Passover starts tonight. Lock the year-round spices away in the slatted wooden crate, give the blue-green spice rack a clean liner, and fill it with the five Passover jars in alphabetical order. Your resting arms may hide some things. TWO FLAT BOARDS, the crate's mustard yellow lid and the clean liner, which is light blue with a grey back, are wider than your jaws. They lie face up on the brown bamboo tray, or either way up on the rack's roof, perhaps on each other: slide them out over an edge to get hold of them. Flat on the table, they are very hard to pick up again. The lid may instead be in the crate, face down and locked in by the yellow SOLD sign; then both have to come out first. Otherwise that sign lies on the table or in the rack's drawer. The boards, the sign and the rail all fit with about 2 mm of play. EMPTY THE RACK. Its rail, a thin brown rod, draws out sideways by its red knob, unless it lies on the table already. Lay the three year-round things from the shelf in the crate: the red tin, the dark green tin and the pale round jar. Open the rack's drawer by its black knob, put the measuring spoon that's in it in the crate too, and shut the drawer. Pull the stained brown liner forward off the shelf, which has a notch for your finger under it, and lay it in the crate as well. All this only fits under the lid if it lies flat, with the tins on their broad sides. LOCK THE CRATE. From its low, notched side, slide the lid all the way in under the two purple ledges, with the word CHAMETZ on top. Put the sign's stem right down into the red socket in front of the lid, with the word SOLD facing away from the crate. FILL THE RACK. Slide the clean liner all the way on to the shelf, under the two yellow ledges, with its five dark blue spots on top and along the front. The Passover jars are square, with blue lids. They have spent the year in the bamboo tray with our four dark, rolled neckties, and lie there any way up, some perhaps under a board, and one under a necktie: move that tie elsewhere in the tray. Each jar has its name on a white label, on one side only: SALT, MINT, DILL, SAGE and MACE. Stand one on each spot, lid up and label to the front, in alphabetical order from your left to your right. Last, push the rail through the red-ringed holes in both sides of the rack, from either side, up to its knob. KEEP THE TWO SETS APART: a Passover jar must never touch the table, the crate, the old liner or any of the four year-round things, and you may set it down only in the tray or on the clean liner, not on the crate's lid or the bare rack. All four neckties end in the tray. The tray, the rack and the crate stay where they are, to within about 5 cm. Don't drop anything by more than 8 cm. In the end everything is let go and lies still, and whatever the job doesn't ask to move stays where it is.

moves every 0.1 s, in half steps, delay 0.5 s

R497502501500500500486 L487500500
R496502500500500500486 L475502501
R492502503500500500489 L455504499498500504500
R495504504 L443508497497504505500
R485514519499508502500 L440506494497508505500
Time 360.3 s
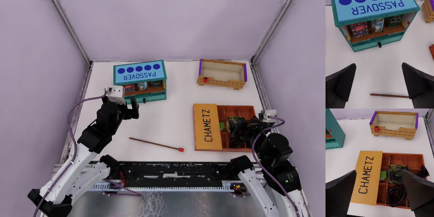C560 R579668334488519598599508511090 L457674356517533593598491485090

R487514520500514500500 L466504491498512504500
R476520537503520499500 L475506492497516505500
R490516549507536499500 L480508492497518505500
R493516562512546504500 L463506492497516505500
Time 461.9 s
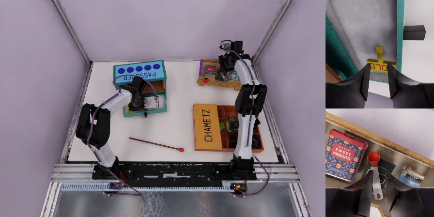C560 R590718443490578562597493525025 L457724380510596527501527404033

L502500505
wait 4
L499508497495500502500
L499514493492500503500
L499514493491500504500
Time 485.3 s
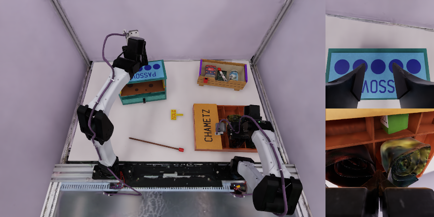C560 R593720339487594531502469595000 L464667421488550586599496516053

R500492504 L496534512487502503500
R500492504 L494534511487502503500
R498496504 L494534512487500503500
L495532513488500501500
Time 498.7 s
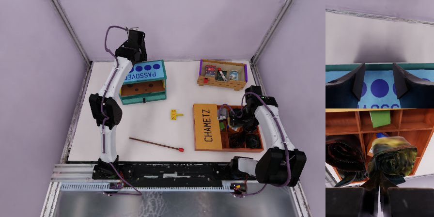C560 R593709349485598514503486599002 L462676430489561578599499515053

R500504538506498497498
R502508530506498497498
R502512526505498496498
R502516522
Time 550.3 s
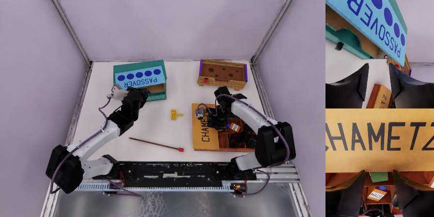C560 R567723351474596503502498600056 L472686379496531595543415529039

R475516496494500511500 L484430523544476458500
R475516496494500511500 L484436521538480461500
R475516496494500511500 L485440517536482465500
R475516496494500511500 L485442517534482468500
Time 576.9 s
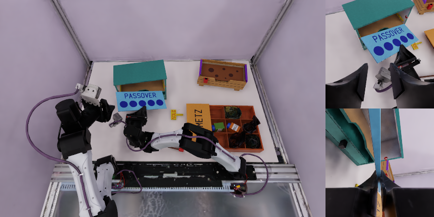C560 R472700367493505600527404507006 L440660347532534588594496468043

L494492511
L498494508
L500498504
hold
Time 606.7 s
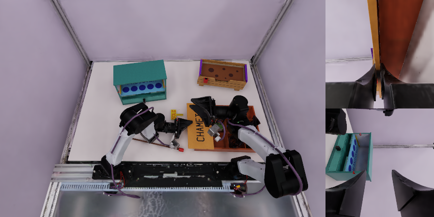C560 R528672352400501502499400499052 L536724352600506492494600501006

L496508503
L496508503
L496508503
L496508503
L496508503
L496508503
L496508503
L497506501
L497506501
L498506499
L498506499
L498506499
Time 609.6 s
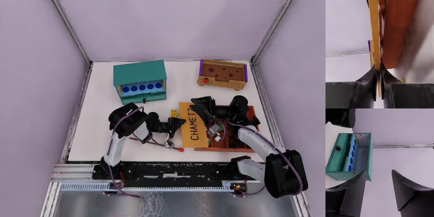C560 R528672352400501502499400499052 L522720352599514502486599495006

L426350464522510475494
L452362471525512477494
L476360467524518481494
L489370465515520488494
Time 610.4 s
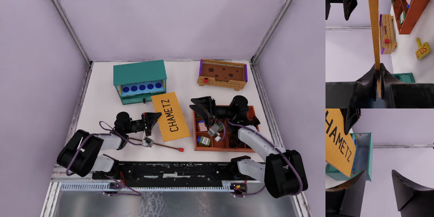C560 R528672352400501502499400499052 L494696351598507521495600493006

L512408481516518490494
L513408480524518488494
L512410481528518485494
L514404482533518483494
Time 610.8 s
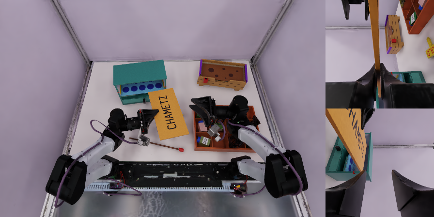C560 R528672352400501502499400499052 L492684350598506520496600492006

L513396484536518483494
L513400484536518483494
L511416483532516485494
L506442485526512489494
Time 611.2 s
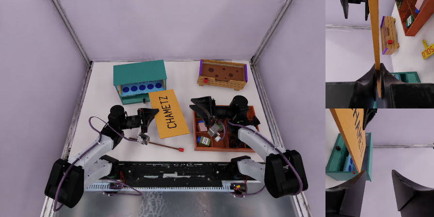C560 R528672352400501502499400499052 L492686349598511519492598483006

L503466490517508493494
L502480496512502495494
L499486502509500496494
L500492504506498497494
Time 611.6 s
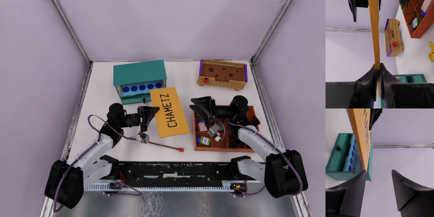C560 R528672352400501502499400499052 L494677349599505515496600491006

L500498504
L500506504
L500512504
L500514504495496502494
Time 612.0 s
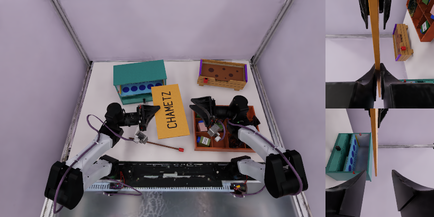C560 R528672352400501502499400499052 L494673347599501511499600498006

L500514504495496502494
L500514504495498502494
L499514502
L499512502
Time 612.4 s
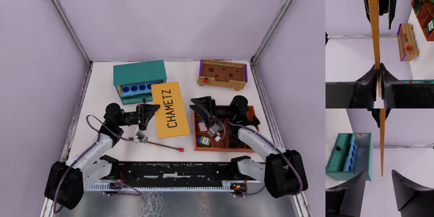C560 R528672352400501502499400499052 L494671347599499511501600501006

L500510500
L500508500
L500508500
L500506500
L500504500
hold
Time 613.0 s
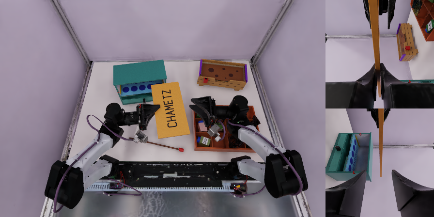C560 R528672352400501502499400499052 L494671347599500511501600500006

hold
R480498499
R460496499
R463496501
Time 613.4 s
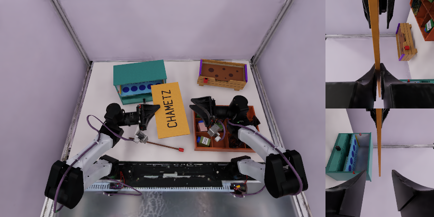C560 R528672352400501502499400499052 L494672347599500511500600499006

R462492508
R469484516504506502500
R468480517505506503500
R475476514507506504500
R480470517509506505500
R483468516509506505500
R479468514507506504500
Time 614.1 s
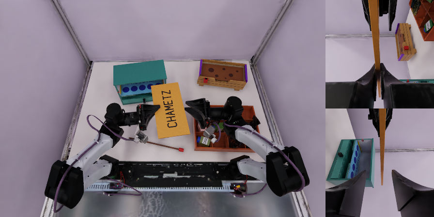C560 R522675350400502500498400502052 L494672347599500511500600499006

R479470514507506504500
R480470512507506504500
R486472513507506504500
R488474514507506504500
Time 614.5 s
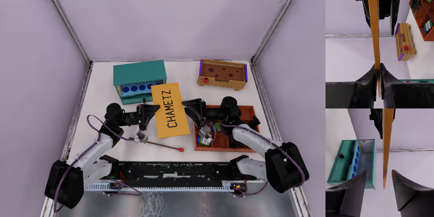C560 R518675351400502499498400503052 L494672347599500511500600499006

R491472513507504504500
R494472512507504504500
R494472511507504504500
R497472510507504504500
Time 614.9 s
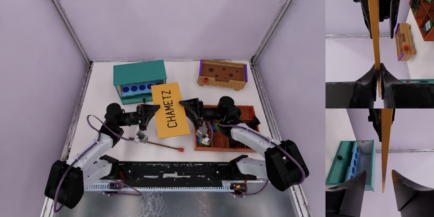C560 R515675351400502500498400502052 L494672347599500511500600499006

R497472510507504504500
R497472510507502504460
R498476508507502504460
R498484504504502502460
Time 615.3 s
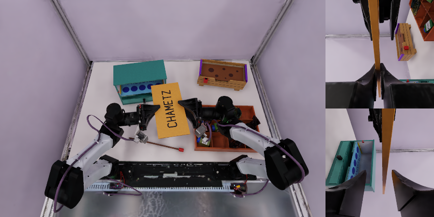C560 R514675351400502500498400502052 L494672347599500511500600499006

R499496502502502501486
R500496500502500501493
R500496500502500501495
R500496500502500501495
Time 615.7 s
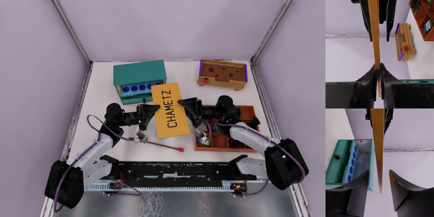C560 R514672352400501501499400500014 L494672347599500511500600499006

R500496500502500501495
R500496500
R500496500
R500496500
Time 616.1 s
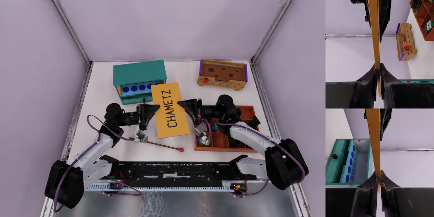C560 R514672352400501502499400500006 L494672347599500511500600499006

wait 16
L500502500499500502538
L500502500499500502538
L500500500500500500533
L500488500
R500504500 L500484500508498497500
R500506500 L500484500508498497500
R500506500 L500484500506500497500
R500506500 L471484494506500497500
R500506500 L445488489
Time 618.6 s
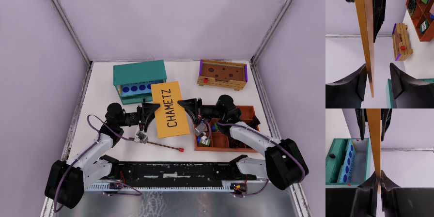C560 R514671352400500502500400498006 L494674347599502511498600496043

R500506500 L420494485
R500506500 L415508472497508501500
R521516511496516498495 L446522470474510498500
R541524521496532498495 L472528472455510495500
R559530530496548498495 L494530477442508490500
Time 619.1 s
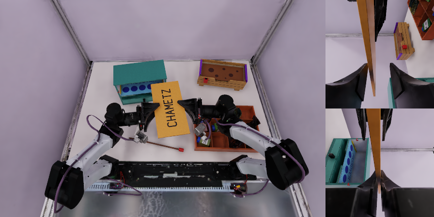C560 R514671353400500502500400498006 L490672349599500515500600500043

R573538533496556500495 L495526484435502487500
R577542542494562499495 L490526493431496485500
R579546548494564499495 L488526498431492485500
R581546549494564499495 L486522502431490485500
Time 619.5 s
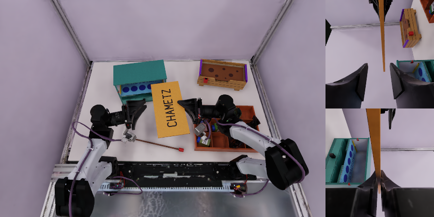C560 R514671353400501505499400499006 L478669349598498520501600501043

R583544545494564499495 L484522505431488485500
R585540544496564500495 L482522509429486486500
R585538544496566500495 L481520510429486486500
R586538542498566499495 L481516510430484484500
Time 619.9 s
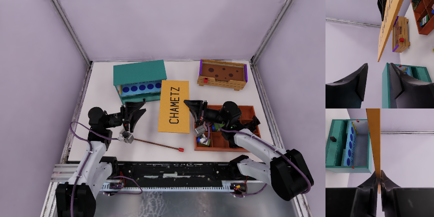C560 R523675357404501529498400500006 L477670346598497520507597478043

R587536541498564499495 L481508510432484483500
R587534536500564500495 L482508509432484483500
R586526533504564502495 L482506509434484484500
R586522533505564503495 L482506509434484484500
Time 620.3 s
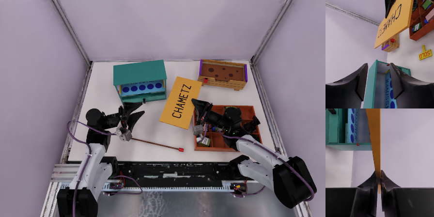C560 R533680363416504554497400502006 L475671346597497525514588454043

R586518533507564504495 L483508507434484484500
R590516535509564505495 L483508507432484483500
R590510531511564506495 L484510505432486483500
R589506528512564506495 L482510504432486483500
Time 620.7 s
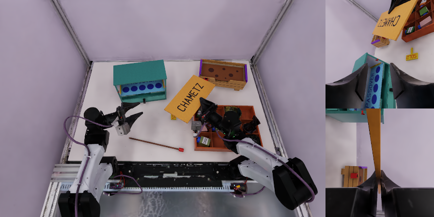C560 R544687369436509576494400507006 L473672348595499532523572434043

R588500525514564507495 L482510504434486484500
R591498525516564508495 L483512502431486485500
R591492525518564509495 L485514503431486485500
R591486525520564510495 L486514502432486483500
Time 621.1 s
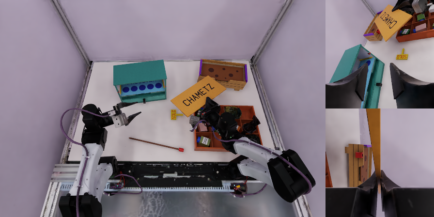C560 R554694375459514590493401512006 L470671349592502539533552421043

R587476527522564509495 L485516499434486484500
R588472530524564510495 L490514497448488487500
R592476527524566510495 L493510496464494491500
R582492524522558509495 L498508495479496493500
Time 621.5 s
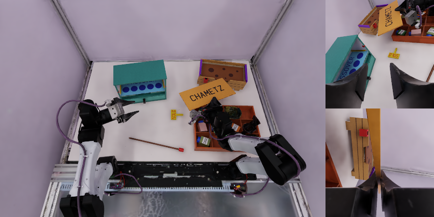C560 R564701379486517598492402516006 L467670350589507545541528413043

R567502519520548508495 L500502496487498495500
R552506513520538510495 L500498496490500497500
R539496507520528510495 L500498496492500498500
R529488504520520510495 L502496496495500497500
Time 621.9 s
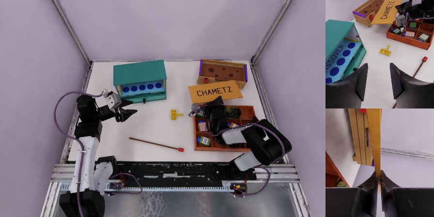C560 R574704384513516598494402516006 L466672351587513547547505412043

R525488504520516510495
R521494504518514509495
R521498504516512508495
R519498503514512507495
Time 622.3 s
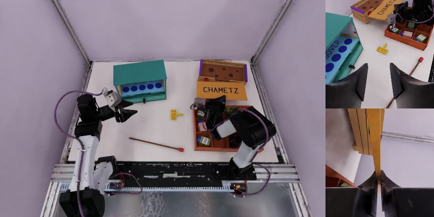C560 R580709388530514594495401517006 L465673350587515547548501412043

R520494501514510507495
R519494503514510507495
R518492500514510507495
R519490498514510507495
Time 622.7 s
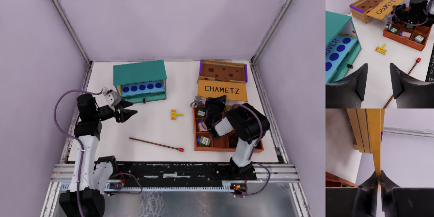C560 R581711389534513593497401514006 L466673350587515547548498412043

R517484498514508507495
R516482495514508507495
R516482495512508506495
R516484495512506506495
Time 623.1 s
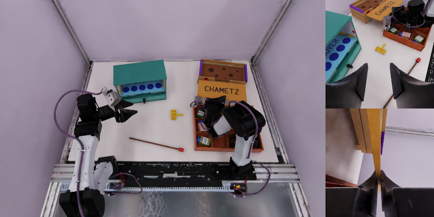C560 R582713390535512593497401514006 L466673350587515547548498412043

R515484497511506506495
R515484497511506506495
R513484496509506505495
R509488496507504504495
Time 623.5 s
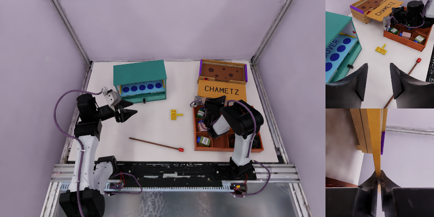C560 R582713390536511593498401513006 L466672350587514548548499412043

R505494496
R494502499
R491508500495496497495
R491510500493494496495
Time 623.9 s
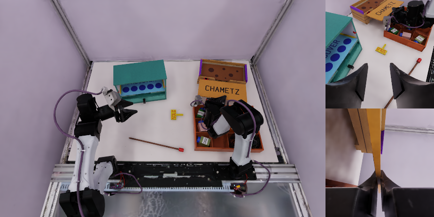C560 R583712391537509592500400510006 L466672350587514548548499412043

R491510500493496496495
R491508500495496497495
R491508500495496497495
R494508499495496497495
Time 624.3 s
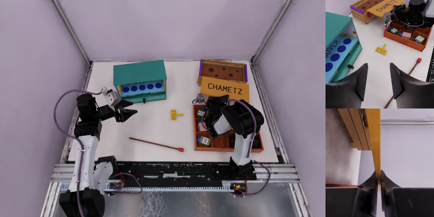C560 R585710390540506591502400505006 L466672350587514548548499412043

R496506500495496497495
R496504500
R496500503
R497496501
R497494501
R500494500
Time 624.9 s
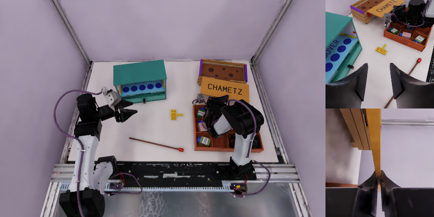C560 R585711390540507591501400508006 L466672350587514548548499412043

R500494500
R500494500
R500494500
R500496500
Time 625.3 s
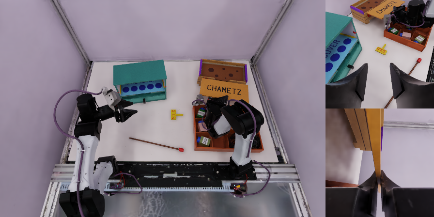C560 R585712390539509592501400509006 L466672350587514548548499412043

hold
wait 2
R496500507503502499495
R491500513
R494500520
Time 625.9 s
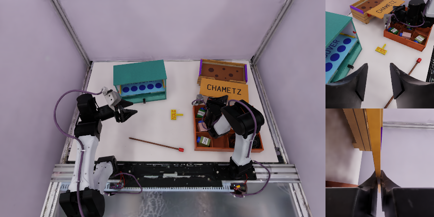C560 R584711390538508592501400509006 L466673350587514548548499412043

R500500527
R505504530
R505510530
R499516524
R494518520
R490520515494502499495
R486522513494502499495
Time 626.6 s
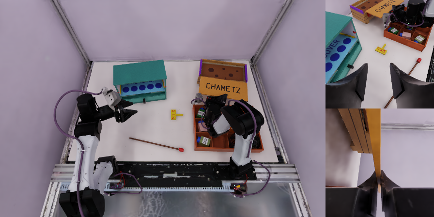C560 R583709392538506592501400506006 L466673350587514548548499412043

R485522512494504499495
R485520512496504498495
R496520512496502498495
R508520511496500498495
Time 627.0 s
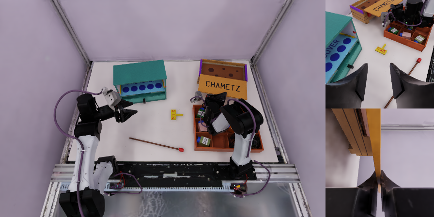C560 R582709394538505592502400505006 L466673350587514548548499412043

R517518511496496498495
R519516512496492498495
R520522510496494498495
R518526505
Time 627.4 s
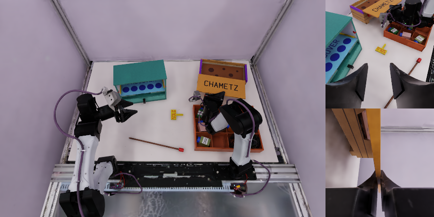C560 R580709395537506593501400506006 L466673350587514548548499412043

R512528502
R513532500
R516536499
R516536499
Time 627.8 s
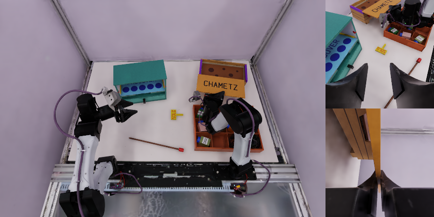C560 R581710396535506594501400506006 L466673350587514548548499412043

R514536498
R514532498495502497495
R513532497493502496495
R513530497493502496495
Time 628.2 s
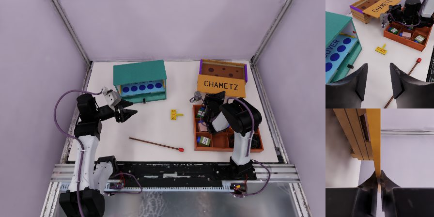C560 R581710396534505594502400505006 L466673350587514548548499412043

R513530497493502496495
R513528497491502495495
R511526497490502497495
R509524496488502496495
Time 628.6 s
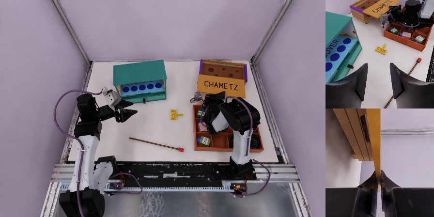C560 R582711396533504594502400504006 L466673350587514548548499412043

R509522496488504496495
R507522495489504494495
R507520495489504494495
R507520495489504494495
